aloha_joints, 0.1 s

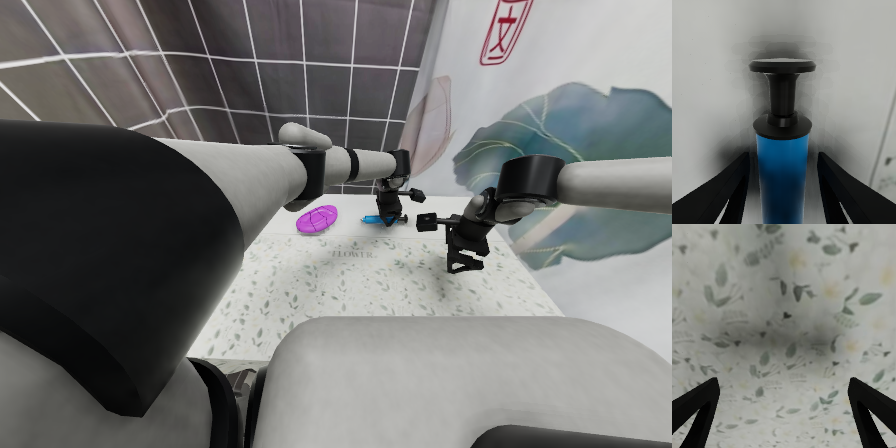R joints -76 76 -85 -134 27 62 -41, 338 -226 84, 0 -1 -100, 94 -34 0, 89. L joints -70 -8 -77 -55 20 48 -52, 535 -114 19, 0 -15 -99, -100 -1 0, 47. Torso joints 505. Base. Camera 65 62 484, 69 1 -72, 0 -100 -1
[-1.221, -0.139, -1.339, -0.967, 0.354, 0.839, -0.916, 0.52, -1.334, 1.332, -1.477, -2.340, 0.475, 1.082, -0.717, 0.99, 0.505, 0.000, 0.000, 0.000]

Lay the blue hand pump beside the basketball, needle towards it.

[-1.219, -0.139, -1.339, -0.967, 0.351, 0.839, -0.916, 0.55, -1.334, 1.332, -1.477, -2.340, 0.476, 1.082, -0.717, 0.99, 0.505, 0.000, 0.000, 0.000]
